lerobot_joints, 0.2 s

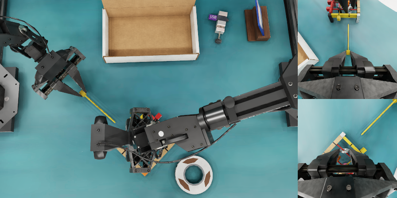R joints 15 31 -4 -5 48 19, -126 45 42, 0 27 -96, 100 -1 0, 31. L joints 36 1 63 -78 48 146, 15 192 41, -49 -56 -67, -74 67 -1, 11. Camera -166 4 766, 21 0 -98, -2 -100 0
{"right_j1.pos": 14.8, "right_j2.pos": 31.4, "right_j3.pos": -4.1, "right_j4.pos": -5.5, "right_j5.pos": 47.6, "right_j6.pos": 19.3, "right_grip.pos": 48, "left_j1.pos": 35.9, "left_j2.pos": 1.3, "left_j3.pos": 62.7, "left_j4.pos": -78.3, "left_j5.pos": 48.2, "left_j6.pos": 145.5, "left_grip.pos": 17}

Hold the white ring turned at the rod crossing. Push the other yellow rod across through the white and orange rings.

{"right_j1.pos": 14.8, "right_j2.pos": 31.4, "right_j3.pos": -4.1, "right_j4.pos": -5.5, "right_j5.pos": 47.6, "right_j6.pos": 19.3, "right_grip.pos": 0, "left_j1.pos": 34.3, "left_j2.pos": 4.3, "left_j3.pos": 60.1, "left_j4.pos": -78.6, "left_j5.pos": 50.0, "left_j6.pos": 146.3, "left_grip.pos": 0}
